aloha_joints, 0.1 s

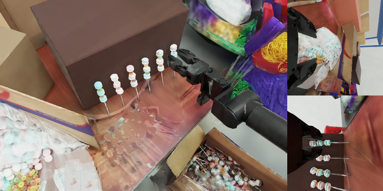R joints -25 -68 43 -88 111 6 2, 625 -404 129, 94 21 -27, -21 98 0, 26. L joints 26 27 75 -153 8 76 -88, 263 434 265, 75 -32 -58, -40 -92 0, 82. Camera 142 -48 853, 43 -21 -88, -36 -93 4
[0.449, 0.465, 1.308, -2.666, 0.135, 1.320, -1.538, 1.00, -0.433, -1.183, 0.746, -1.534, 1.929, 0.105, 0.030, 0.32]

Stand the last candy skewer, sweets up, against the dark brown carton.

[0.449, 0.465, 1.308, -2.666, 0.135, 1.320, -1.538, 1.00, -0.436, -1.173, 0.749, -1.518, 1.939, 0.109, 0.021, 0.29]
